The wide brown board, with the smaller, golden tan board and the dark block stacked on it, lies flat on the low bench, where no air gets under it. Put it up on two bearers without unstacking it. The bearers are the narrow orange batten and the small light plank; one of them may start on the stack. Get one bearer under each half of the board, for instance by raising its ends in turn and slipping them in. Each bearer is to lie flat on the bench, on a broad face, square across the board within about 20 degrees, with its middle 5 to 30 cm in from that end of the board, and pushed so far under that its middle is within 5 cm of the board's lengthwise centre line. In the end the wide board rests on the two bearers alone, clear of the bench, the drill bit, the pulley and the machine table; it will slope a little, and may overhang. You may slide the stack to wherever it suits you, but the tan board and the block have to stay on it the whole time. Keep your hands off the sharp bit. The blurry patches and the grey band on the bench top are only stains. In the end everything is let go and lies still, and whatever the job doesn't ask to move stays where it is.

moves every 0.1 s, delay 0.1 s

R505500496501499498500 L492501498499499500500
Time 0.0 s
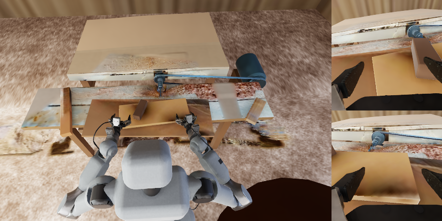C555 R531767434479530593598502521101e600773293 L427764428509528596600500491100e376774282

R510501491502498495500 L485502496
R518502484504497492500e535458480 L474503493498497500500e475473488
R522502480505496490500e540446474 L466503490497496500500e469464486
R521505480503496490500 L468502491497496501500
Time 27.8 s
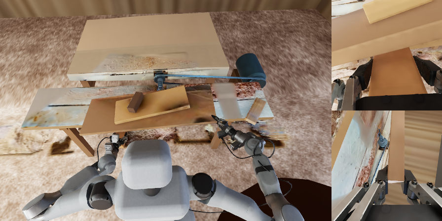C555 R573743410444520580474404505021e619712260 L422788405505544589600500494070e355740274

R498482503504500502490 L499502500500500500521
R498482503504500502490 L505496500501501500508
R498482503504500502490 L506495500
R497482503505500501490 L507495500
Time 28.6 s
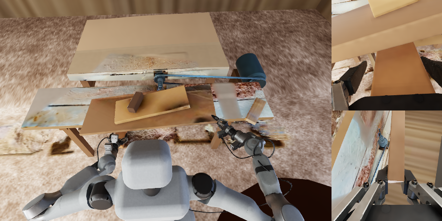C555 R573743410444520580474404505021e619712260 L420790405503546589600501496092e354739274

R498482503504500502490 L507488484491503500500
R498482503504500502490 L506487478486504501500
R498482503505500502490 L509481476485505501500
R498482503505500502490 L508478478485506502500
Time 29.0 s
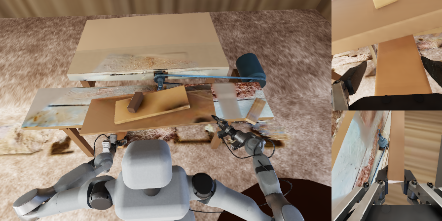C555 R573743410444520580474404505021e619712260 L419789397504562578600500494092e350728276

R498482503504500502490 L510478480486508502500
R497481503504500502490 L509476484489509501500
R498485503504500502490 L512479488495513500500
R499488503505499503490 L515482492500516499500e502491481
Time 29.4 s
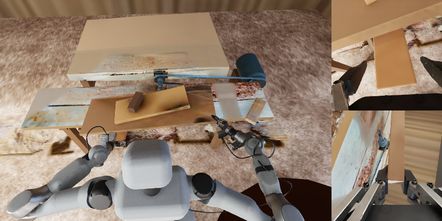C555 R573743410444520580474404506021e619712260 L421784388510577563598501483092e350722275

R501495502505499504490 L516489490502517498493
R502501503504500505490 L516493489503519499493
R503504503504500506490 L515496488503519498491
R504505504505500506490 L516495489504519498494
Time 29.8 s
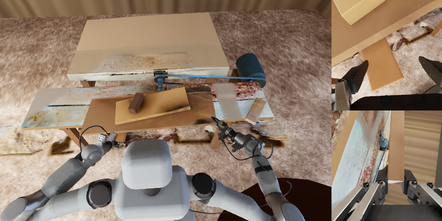C555 R574749409443518580477403505021e620712261 L427779385528575560591500459087e351717267

R504505504505500506490 L517494490504518498494
R504505504505500506490 L520494491505518498500
R504506504504500506490 L525496494508518500500
R505512504503501506490 L530498496509517501500e496487511
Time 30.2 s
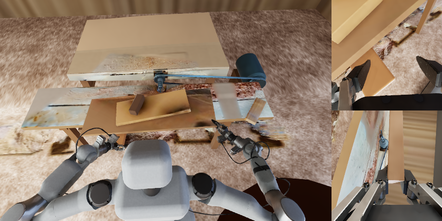C555 R576757409442513580483402503021e621712265 L433778383543570557578503437081e352717263

R505516504503501506490 L537500496510517502500e493486519
R505519503502500505490 L538502496511516503500
R504519503501500505490 L541502495511516503500
R503519503501500505490 L542502495511517503500
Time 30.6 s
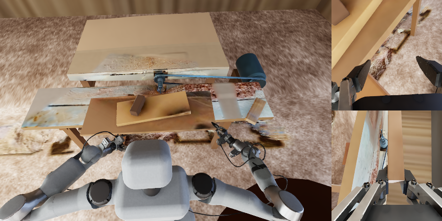C555 R577765410441507581490401502020e623712272 L444778384552563557563517424080e350713270

R502520502501500505490 L542501495512517502500
R502521502501500505490 L540501495512517502500
R501520502501501505490 L539502495511516503500
R501520502501501505490 L539502496511516503500
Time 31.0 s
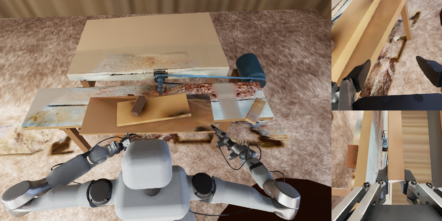C555 R578775410441504581496400501020e625711281 L459778385561556556544534417080e348711283

R499517502501500504490 L539502495512516503500
R499515502501500504490 L537503495512515503500
R498513502501500504490 L535503495513512503500
R498513501501499504490 L534503496515509504500
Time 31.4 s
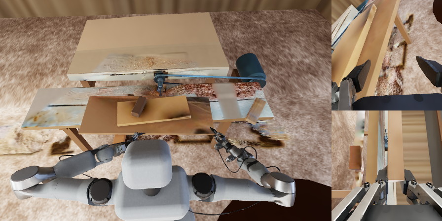C555 R578783410442501581501400501020e627711293 L472779387569549554526552419080e348710300

R497512502501499503490 L533505494516507504500
R497511501 L533505493517506503500
R497509501501500502490 L533506491516506503500e516503550
R496508501 L532507492516506504500e521503554
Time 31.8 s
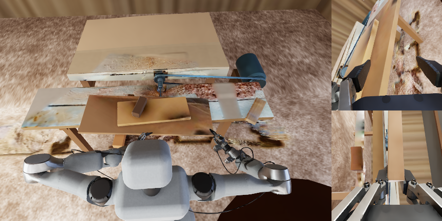C555 R578789410442498581504400500020e626711303 L483779389570538560518573433080e352712317

R496505501 L531507494517506504500
R497501501 L530507494517505504500
R497500501e499497510 L530508494517505504500
R497500501e499497509 L531506494517505504500e535510549
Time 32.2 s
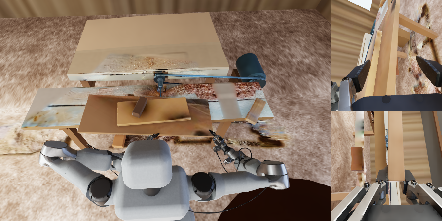C555 R578791410442497582506400500020e626712307 L494781390571526566509589455080e361716337

R497500501 L529507496516505504500e539506548
R497500501 L526507495514505504500
R497500501 L519505496510504503500
R497500501 L516504495507503502500e524503521
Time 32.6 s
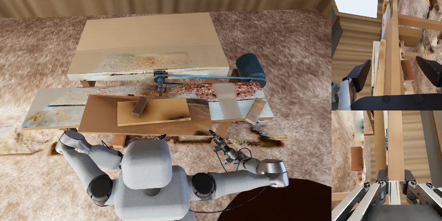C555 R578791410442496582506400500020e626711309 L503783390573515567503597476080e374720352

R497500501 L514502496507503501500e525499522
R497500501 L513503496506503502500
R497500501 L510503497505502502500
R497500501 L511501496505502501500
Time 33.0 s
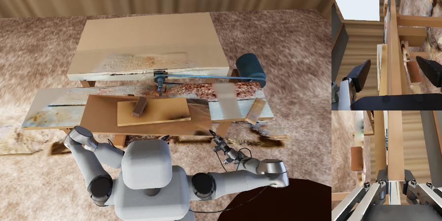C555 R578791410442496582506400500020e626711309 L508784391574509567500599486080e382721359

R497500501 L508501495e517496513
R497500501 L507501496502502500500e519493514
R497500501 L509501495504502501500
R497500501 L508502497503502502500
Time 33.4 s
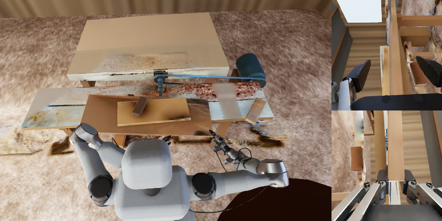C555 R578791410442496582506400500020e626711309 L510784391575506566499600492080e387720363

R497500501 L506501495e509497506
R497500501 L503499496e506496504
R497500501 L502500495
R497500501 L502500495
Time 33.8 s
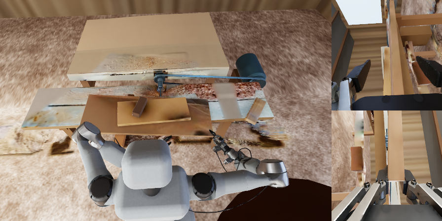C555 R578791410442496582506400500020e626711309 L511784391575505566498600495080e390720365

R497500501 L503500495
R497500501 L503500495
R497500501 L502500496
R497500501 L502500496
R497500501 L502500496
R497500501 L501500497
R497500501 L501500498
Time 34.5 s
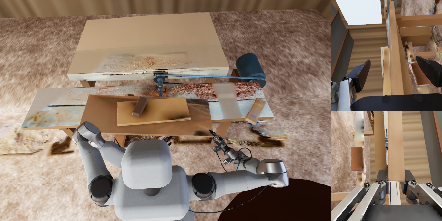C555 R578791410442496582506400500020e626711309 L512784390576506565498600494080e391720365

R497500501 L501500498
R497500501
R497500501
R497500501500499500540 L505500502501499500500
R497500501500499500540 L509501505
R502500495500499500540 L517504511502497502500
R508501489500499500528 L522505517504496503500e567481532
R517501480500501500520 L528502516505498503490
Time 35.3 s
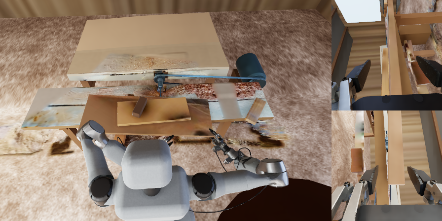C555 R577791409441496581506400500060e626711309 L516785393573506568497600495080e398720369

R522502473499501500513 L526503516505498504490
R517502480499501500506 L514502512503498502492
R515498486499504502505 L514500509502500501491e512501502
R515496483498507504500 L513503514501500501493e503506500
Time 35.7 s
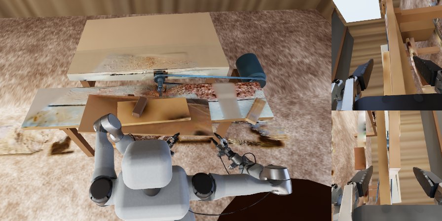C555 R584791401442497582507400501076e627711300 L524786399571505570493600499070e419714377

R515496483495511507506 L516501516501500500491
R510493490494513510500 L515501515501500499495
R506489494494514511506 L512500511
R505490492493514511500e491502450 L508501508
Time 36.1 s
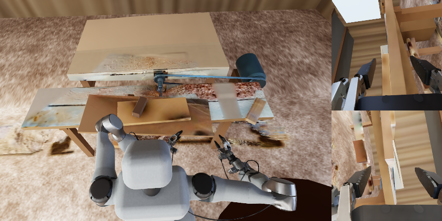C555 R590790396456498590518402507082e626711284 L530787404571505570493600500062e421715377

R506490491493514511505e489501452 L504500504500499500460
R506489493494514511500 L501500501500499500460
R505489494494514510506 L500501500500500500460
R505491492494514510500 L500501500500500500468
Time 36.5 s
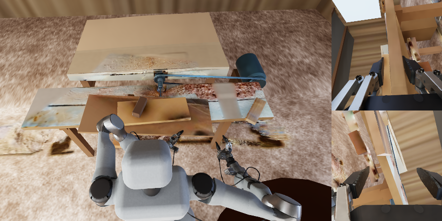C555 R593787394476503597534407511088e622711267 L531788406571505571493600500027e422716377

R504491492494514511506e484500463 L501498500500500500479
R505492492493514511500e482502462 L501498500500500500481
R509489496496514511500 L501498500500500500481e496502499
R510489500498513512500 L501497500501500500481e496503499
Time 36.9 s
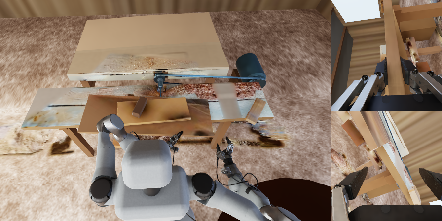C555 R597785391496511599550414511094e617711255 L531788406571505571493600500020e422716377

R518493506500512513500 L501497500
R524494512503511514500e497517496 L501498500
R529495517505511514500e500522501 L501498500
R532496517506511514500 L501497500
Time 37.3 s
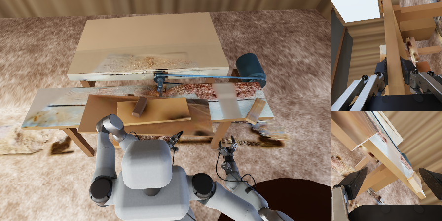C555 R605782394511511599567426501094e615714252 L531788406570505571492600500020e421716377

R532496518506510514500 L501497500
R533496518506510514500 L501498500
R533496519506511514500 L501498500
R533496519507511514500 L501498500
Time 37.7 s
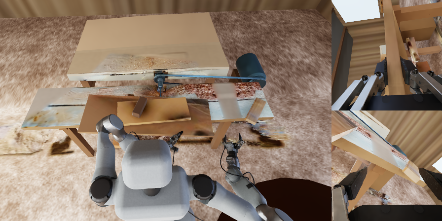C555 R618781401524507597581443484094e616721256 L531788406570505571492600500020e421716377

R531495519507510514505 L501497500
R533496518506511514505 L501497500
R532495518506511514500e501520511 L501498500
R532494519506510514500e500521512 L501498500
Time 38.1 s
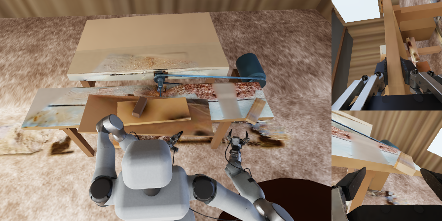C555 R631780408538506592587463467098e618728261 L531788406570505571492600500020e421717377

R531495518506510514500 L501498500
R528496516506509512500 L501498500
R520497512504506508500 L501498500
R517497509503506506500 L501498500
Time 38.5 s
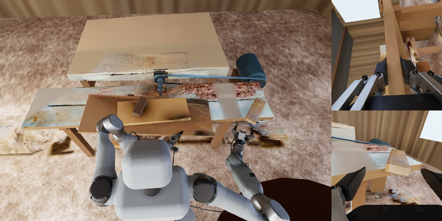C555 R642778415548507587587483453098e618734266 L531788406570505571492600500020e421717377

R515498508503505506500 L501498500
R513498508502504506500 L501498500
R512499506502503504500 L501498500
R509498505502503503500
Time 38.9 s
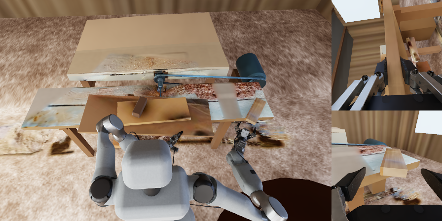C555 R647778417553509584585492447098e619737270 L531788406570505571492600500020e421717377

R507500503501502502500
R506499503501502502500
R507500503501502503500
R508499504501502503500
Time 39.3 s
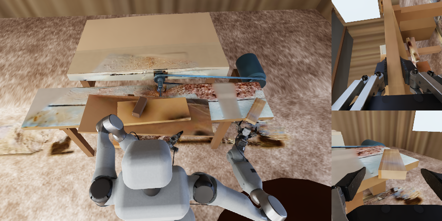C555 R650777419555510583583497445098e619738271 L531788406570505571492600500020e421717377

R507499503501502502500
R504500502
hold
hold
